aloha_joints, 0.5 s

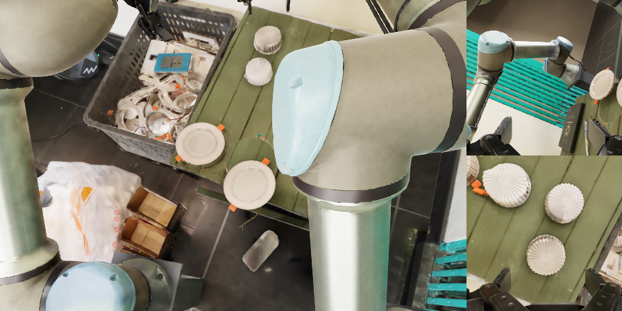R joints 107 -45 58 -102 -91 4, 705 86 124, -1 -1 -100, -24 97 -1, 87. L joints 96 -36 49 -16 -136 66, 547 269 235, -61 -79 -4, -29 27 -92, 87. Camera 77 3 765, 34 15 -93, 18 -98 -9
[1.680, -0.632, 0.858, -0.277, -2.379, 1.148, 1.00, 1.876, -0.784, 1.004, -1.787, -1.588, 0.077, 1.00]

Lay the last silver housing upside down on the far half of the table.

[1.680, -0.632, 0.858, -0.277, -2.379, 1.148, 1.00, 1.876, -0.800, 0.969, -1.740, -1.588, 0.077, 1.00]
